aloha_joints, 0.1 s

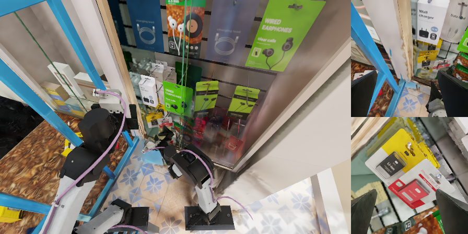R joints 38 112 33 86 9 -50, 396 43 135, 87 48 11, 25 -61 75, 85. L joints -23 58 85 -38 -23 0, 297 147 425, 98 1 -18, 0 -100 -7, 87. Camera -82 -61 866, 62 1 -78, -1 -100 -3
[-0.401, 1.020, 1.481, -0.658, -0.404, -0.009, 1.00, 0.665, 1.957, 0.569, 1.501, 0.159, -0.873, 0.98]

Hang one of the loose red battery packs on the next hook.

[-0.403, 1.022, 1.495, -0.673, -0.405, -0.007, 1.00, 0.778, 1.811, 0.481, 1.440, 0.282, -0.869, 0.99]
